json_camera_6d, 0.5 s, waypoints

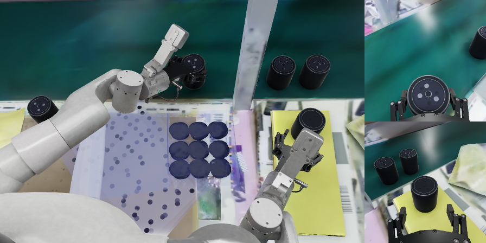R 276 51 776, 53 -54 65, 84 46 -29, 70. L 28 -154 933, 60 -36 72, 75 57 -34, 70. Camera 853, -5 -46 -89
{"right": {"position": [0.276, 0.051, 0.776], "rotation": [0.146, -0.702, -0.697, 0.836, 0.464, -0.293], "gripper": 0.070}, "left": {"position": [0.028, -0.154, 0.933], "rotation": [0.291, -0.739, -0.608, 0.747, 0.572, -0.339], "gripper": 0.070}}

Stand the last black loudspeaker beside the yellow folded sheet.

{"right": {"position": [0.276, 0.050, 0.776], "rotation": [0.146, -0.702, -0.697, 0.836, 0.465, -0.293], "gripper": 0.071}, "left": {"position": [0.027, -0.159, 0.925], "rotation": [0.281, -0.737, -0.614, 0.748, 0.570, -0.341], "gripper": 0.051}}
